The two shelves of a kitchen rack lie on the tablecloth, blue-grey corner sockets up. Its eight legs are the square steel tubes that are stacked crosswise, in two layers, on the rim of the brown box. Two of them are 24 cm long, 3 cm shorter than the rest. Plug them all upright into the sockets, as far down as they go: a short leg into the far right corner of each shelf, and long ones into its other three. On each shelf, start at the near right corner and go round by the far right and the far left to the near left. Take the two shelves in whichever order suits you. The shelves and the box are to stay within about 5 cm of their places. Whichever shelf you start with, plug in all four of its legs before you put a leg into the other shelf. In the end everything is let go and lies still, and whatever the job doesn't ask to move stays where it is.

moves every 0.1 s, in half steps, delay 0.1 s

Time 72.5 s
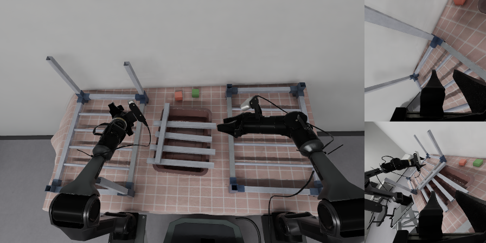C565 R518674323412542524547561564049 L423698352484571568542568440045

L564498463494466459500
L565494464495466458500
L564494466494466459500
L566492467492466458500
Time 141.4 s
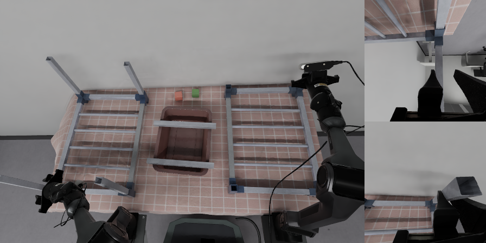C565 R607678376520544588597476490020 L351696277416551517480499402049

R497504501
R497504501
hold
hold
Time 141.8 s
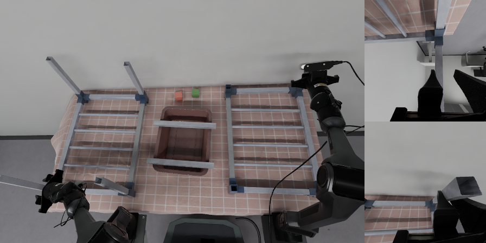C565 R607678376520544588597476490020 L351696277416551517480499402049

R513500513492498512490
R528498526484498520490
R535498531481498521490
R535500526484502520490
R533502522487502515490
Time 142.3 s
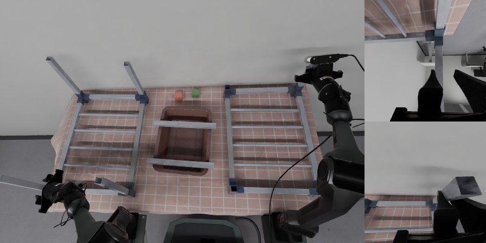C565 R609677379514552584599485493020 L351696277416551517480499402049

R535502524488502514490
R535502524489502512490
R535500524492502509490
R534498521496502507490
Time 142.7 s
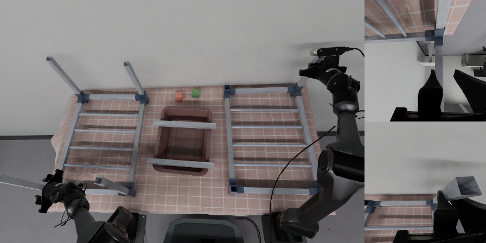C565 R612677383509560580600493494020 L351696277416551517480499402049

R534496518497504505490
R530492513
R532490514502504501490
R533488515502504501490
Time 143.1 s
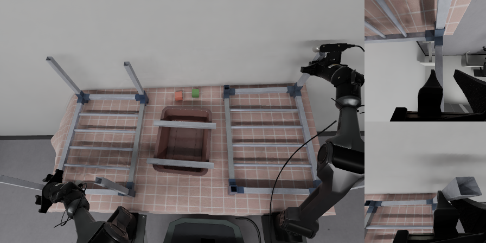C565 R614679385506564577600497495020 L351696277416551517480499402049

R536486517502502501490
R534482514
R532476510507504497490
R530470509509504494490
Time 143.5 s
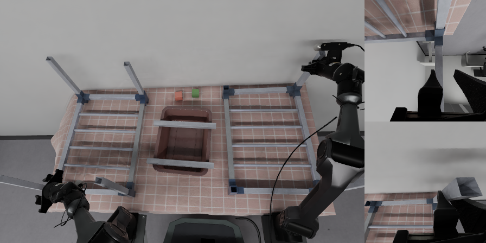C565 R615681386503567574600501495020 L351696277416551517480499402049

R529470507510502492490
R527470506510502492490
R527470506511502491490
R527472506511502491490
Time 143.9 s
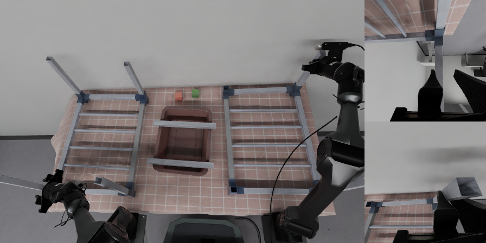C565 R615681386503568573600502494020 L351696277416551517480499402049

R525472505511502491490
R524476504508500491490
R518476505508500491490
R515476506507500493490
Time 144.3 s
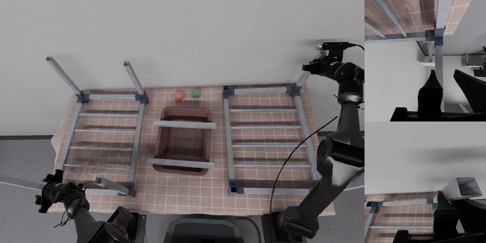C565 R615681386502568574600503494020 L351696277416551517480499402049

R515478506507502493490
R515480503507502493490
R514480505507502493490
R512480503506502495490
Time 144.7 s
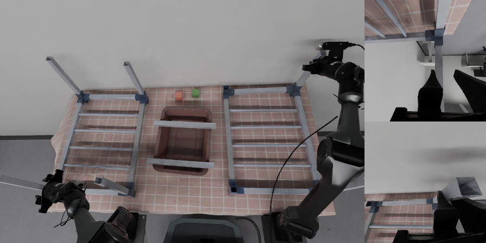C565 R615681386502568574600502495020 L351696277416551517480499402049

R512482503506502495490
R511482502506502495490
R511482502506502495490
R509484504505502496490
R508486503505502496490
R506488502
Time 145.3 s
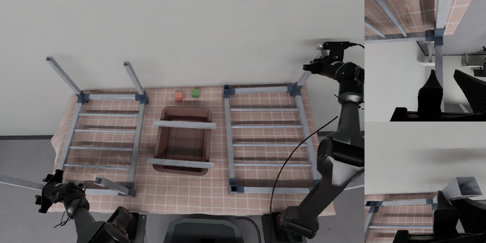C565 R616681387503567574600501494020 L351696277416551517480499402049

R502488501
R500490500
R498492499
R498494499
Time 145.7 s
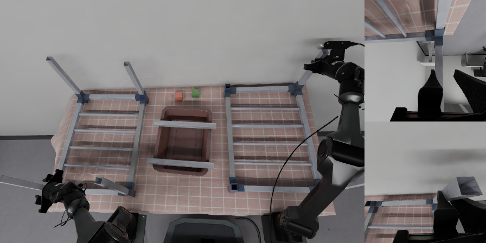C565 R617680387505566575600500494020 L351696277416551517480499402049

R498494499
R498496499
R496498499
R498500499
hold
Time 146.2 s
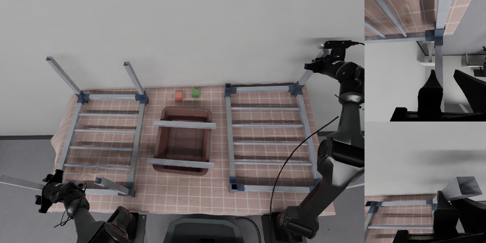C565 R617679387505565576600500494020 L351696277416551517480499402049

R497504501
R497502501
R498502499
R498504499
R498504499
R498504499
R497512501
R497518501
R497526501
R497532501
R497530501499498502531
R497528501497498501531
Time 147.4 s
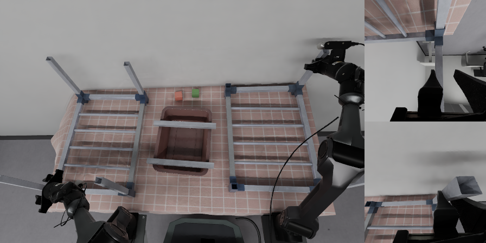C565 R617679387506564577600499494023 L351696277416551517480499402049

R497526498496498502524
R490534493490498508505
R487538491487498508500
R484538492487498508500
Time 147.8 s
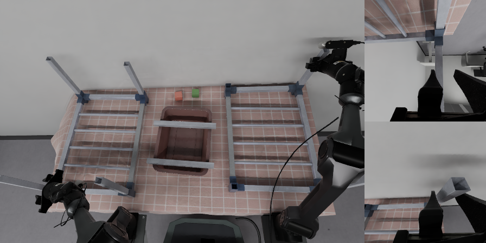C565 R619678388508561579600496493049 L351696277416551517480499402049

R486536493490498508500
R487530494491498506500
R491522496494498505500
R492496480
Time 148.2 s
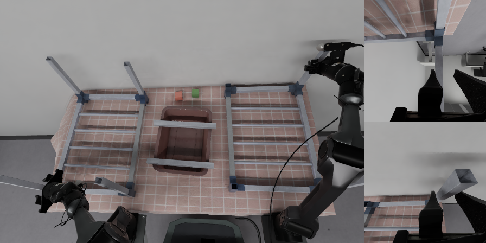C565 R618681387506564577600498494049 L351696277416551517480499402049

R494476459
R495456443
R499434437
R489442444502498497495
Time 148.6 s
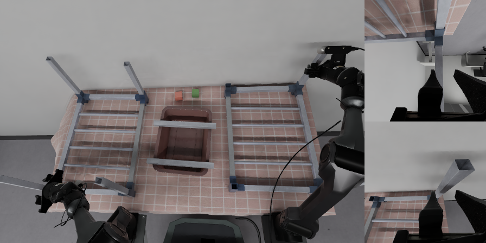C565 R616679381504566575600501494049 L351696277416551517480499402049

R477458453498494496495
R450482466495486497500
R432498476493478496500
R417506483492474494500
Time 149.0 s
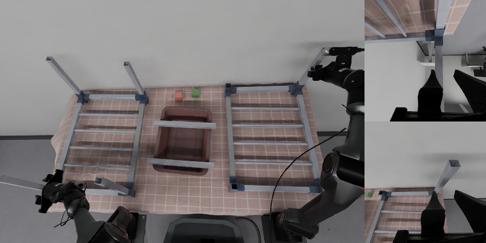C565 R612674374501567574600501497045 L351696277416551517480499402049

R410508487492472494500
R410506487493472496500
R412506487495470494500
R414506485495470494500
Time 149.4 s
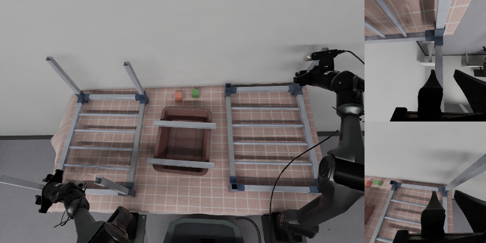C565 R598677372492572569599500512045 L351696277416551517480499402049

R412504484496470495500
R410504483496470495500
R410504483496470495500
R410504483496468495500
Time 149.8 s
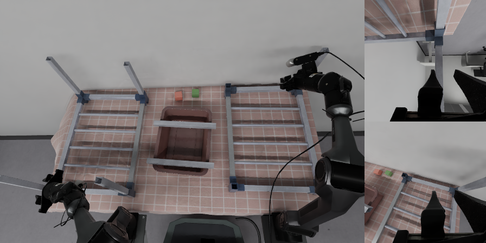C565 R584679369482575564596499528045 L351696277416551517480499402049

R410506483496468495500
R410506483498470496500
R411508481497470498500
R411508481497470498500
